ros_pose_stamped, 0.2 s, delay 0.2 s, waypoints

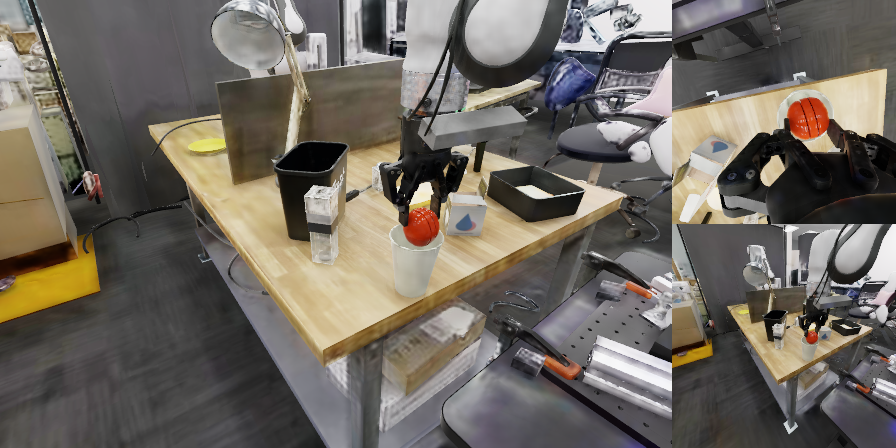R 369 155 150, 0 0 -100, 26 97 0, 53. Camera 9 565 444, 71 -49 -50, -58 -82 -3
pose: {position: {x: 0.3690, y: 0.1548, z: 0.1497}, orientation: {x: -0.131, y: -0.991, z: -0.001, w: 0.001}}
gripper: {position: 0.0535}

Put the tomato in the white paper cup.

pose: {position: {x: 0.3697, y: 0.1567, z: 0.1316}, orientation: {x: -0.130, y: -0.991, z: -0.005, w: 0.001}}
gripper: {position: 0.0129}
